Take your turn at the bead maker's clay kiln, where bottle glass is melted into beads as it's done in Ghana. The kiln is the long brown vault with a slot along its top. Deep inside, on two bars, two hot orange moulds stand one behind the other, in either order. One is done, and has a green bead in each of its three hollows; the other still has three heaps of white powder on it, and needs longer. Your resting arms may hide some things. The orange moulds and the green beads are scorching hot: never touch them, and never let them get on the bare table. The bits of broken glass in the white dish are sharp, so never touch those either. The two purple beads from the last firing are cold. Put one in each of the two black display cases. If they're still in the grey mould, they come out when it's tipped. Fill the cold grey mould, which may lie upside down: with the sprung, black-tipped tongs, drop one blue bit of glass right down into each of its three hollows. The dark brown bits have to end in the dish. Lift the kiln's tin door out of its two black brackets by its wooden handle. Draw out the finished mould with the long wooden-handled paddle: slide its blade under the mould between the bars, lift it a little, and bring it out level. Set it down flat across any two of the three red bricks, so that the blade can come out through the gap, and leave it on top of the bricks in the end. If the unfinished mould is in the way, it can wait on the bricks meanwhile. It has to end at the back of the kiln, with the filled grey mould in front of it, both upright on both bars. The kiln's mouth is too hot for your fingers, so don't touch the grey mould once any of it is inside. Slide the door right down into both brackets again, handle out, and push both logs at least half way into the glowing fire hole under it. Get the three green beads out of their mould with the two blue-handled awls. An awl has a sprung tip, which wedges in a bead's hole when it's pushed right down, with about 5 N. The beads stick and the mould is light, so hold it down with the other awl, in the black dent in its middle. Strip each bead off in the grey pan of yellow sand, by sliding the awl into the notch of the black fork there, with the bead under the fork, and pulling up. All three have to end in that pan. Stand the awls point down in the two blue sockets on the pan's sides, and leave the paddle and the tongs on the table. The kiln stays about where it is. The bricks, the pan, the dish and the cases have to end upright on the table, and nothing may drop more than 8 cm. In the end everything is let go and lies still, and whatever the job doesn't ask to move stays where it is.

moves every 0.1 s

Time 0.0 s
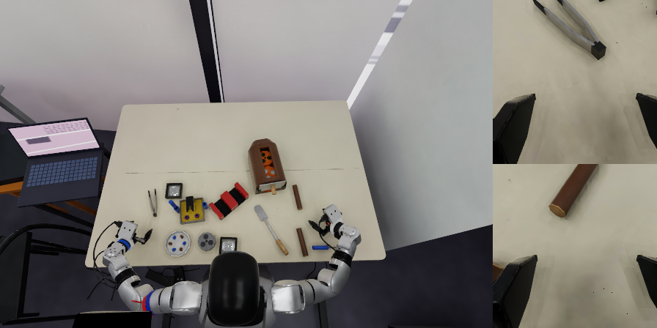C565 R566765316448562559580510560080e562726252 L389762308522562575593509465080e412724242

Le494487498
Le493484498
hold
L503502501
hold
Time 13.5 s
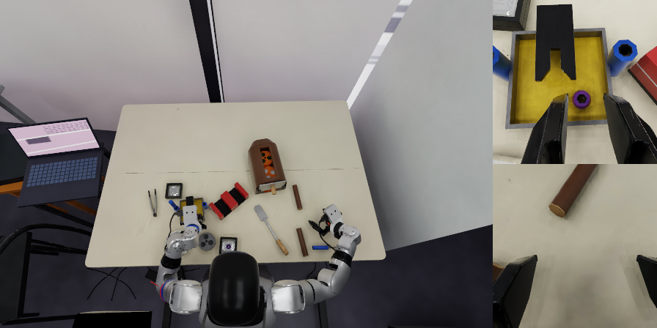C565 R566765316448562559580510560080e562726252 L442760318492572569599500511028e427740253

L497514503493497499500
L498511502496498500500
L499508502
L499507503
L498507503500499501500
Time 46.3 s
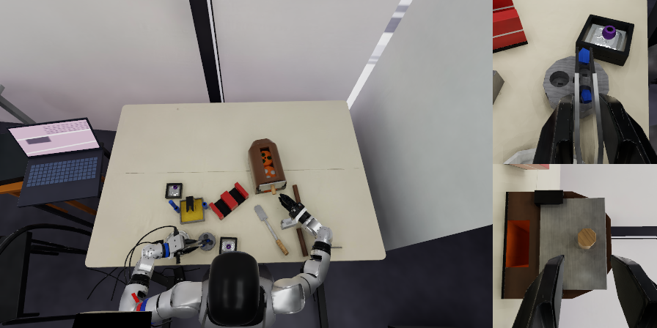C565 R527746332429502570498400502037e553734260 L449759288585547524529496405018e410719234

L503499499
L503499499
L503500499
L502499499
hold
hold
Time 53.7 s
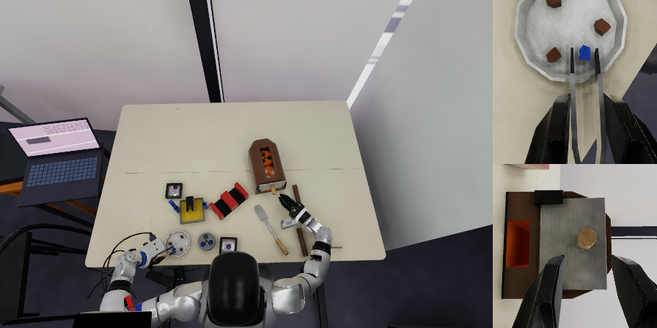C565 R527746332429502570498400502037e553734260 L415763280539589524556498417025e408698230

L502501500
L502500500
L502500500
L502500500500500499486
L501501500500500500486
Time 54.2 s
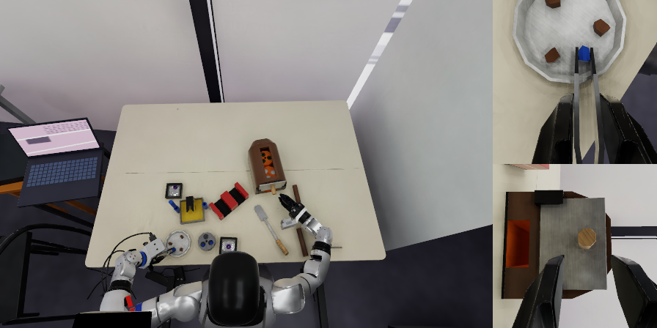C565 R527746332429502570498400502037e553734260 L415763279540589524556497417019e408698230

L501500500500500500492
L500500500500500500493
L500500500500500500493
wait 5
L500492500
L499485500
L508482505503501496490
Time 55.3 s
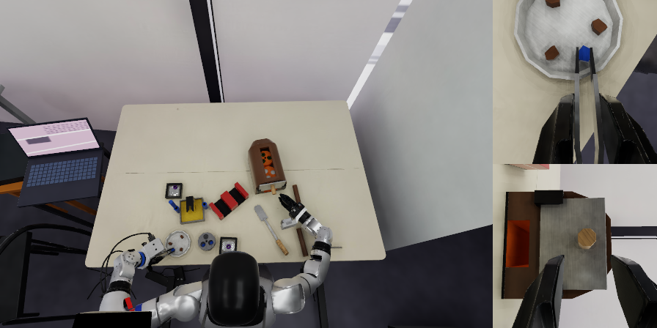C565 R527746332429502570498400502037e553734260 L415761279540589524556497417018e409698229

L517483510506501492490
L527491513509502487490
L533497515510503484490
L537502514510503482490
L536504511509503481490
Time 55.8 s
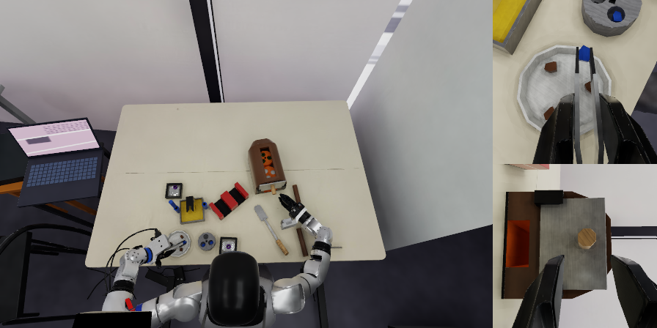C565 R527746332429502570498400502037e553734260 L428757286558574533552497415018e408701230

L533505510508502482490
L529505507507502484490
L524505504505502487490
L515503501503502492490
L512502502502501494490
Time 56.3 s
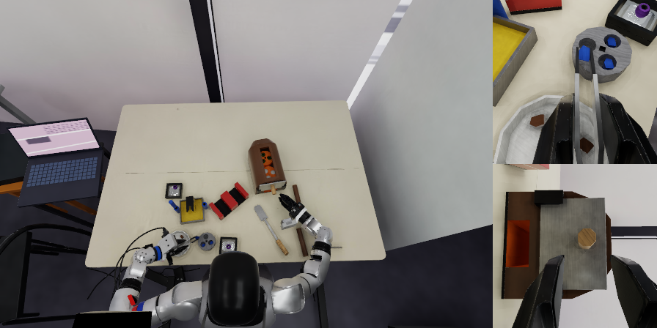C565 R527746332429502570498400502037e553734260 L438759289572558538550495413018e409709231

L512501502502501495490
L512501504503502495490
L511501503503502495490
L510501502503502496490
L509502500502502496490
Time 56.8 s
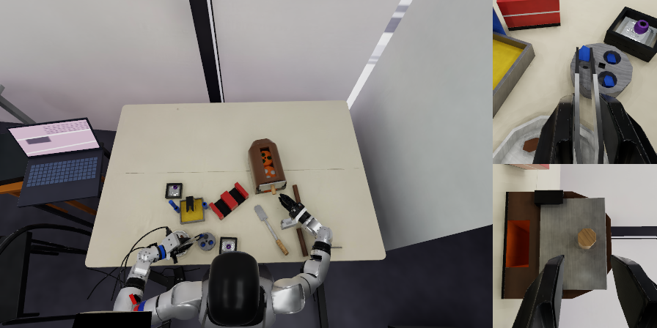C565 R527746332429502570498400502037e553734260 L442759291576551540549495413018e409713232

L509501501502502497490
L508501502502502497490
L506500500
L503500499
L502500499
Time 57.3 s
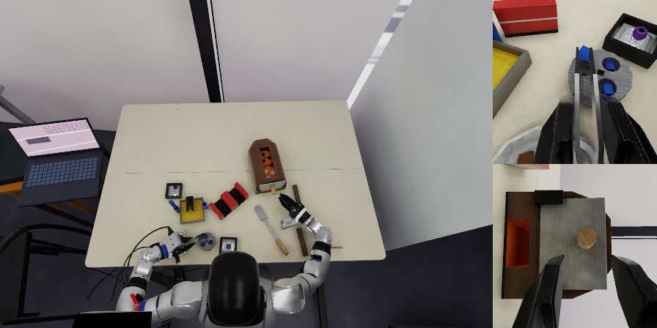C565 R527746332429502570498400502037e553734260 L444759292578548540549494413018e410715232

L502499499
L502499499
L502499499
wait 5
L500503500501499500490
L500506499
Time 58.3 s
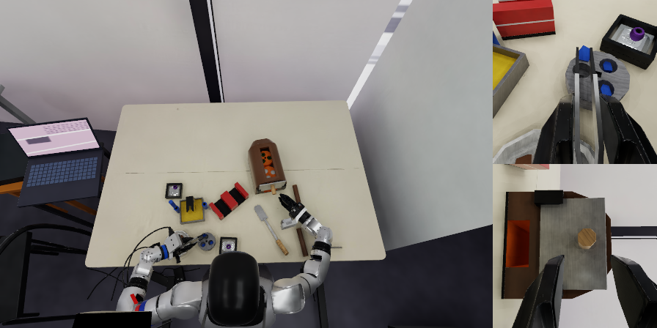C565 R527746332429502570498400502037e553734260 L445759291579547540547495412018e410716232

L499508499501499501490
L499509499
L499509500
L499506500
L499504500
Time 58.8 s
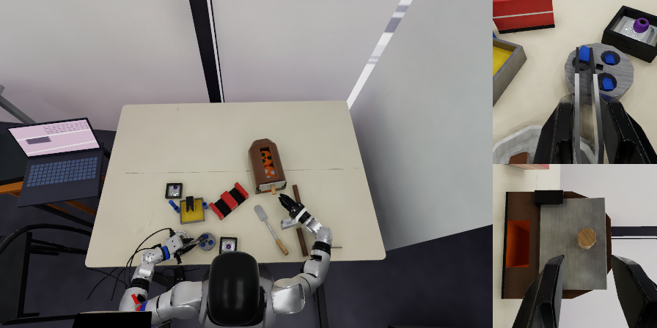C565 R527746332429502570498400502037e553734260 L445762291578547541548496412018e411718232

hold
hold
hold
hold
L500500500500499500514
L500500500500499500514
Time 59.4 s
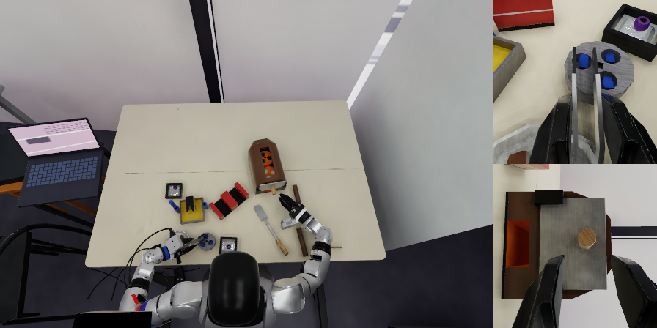C565 R527746332429502570498400502037e553734260 L445763291578547541548496412026e411718232

L500500500500500500510
hold
hold
hold
L500501499503500497500
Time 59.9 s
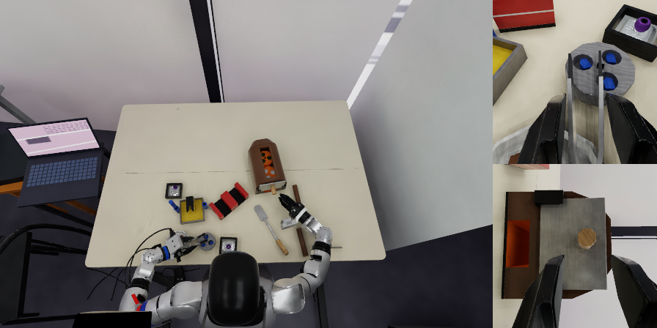C565 R527746332429502570498400502037e553734260 L445762291578547541548497412031e411718232

L500502499506500495500
L499502499505500496500
hold
L500501499500501500492
L501500500500501500492
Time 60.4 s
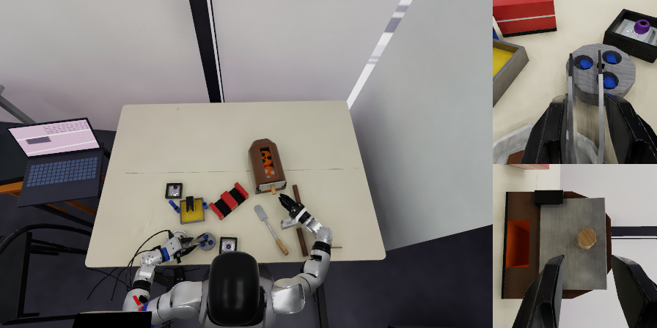C565 R527746332429502570498400502037e553734260 L445763291580541544548499412027e412721231

L501500500500500500495
hold
hold
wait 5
L492491502500498500500
L485482505499495501500
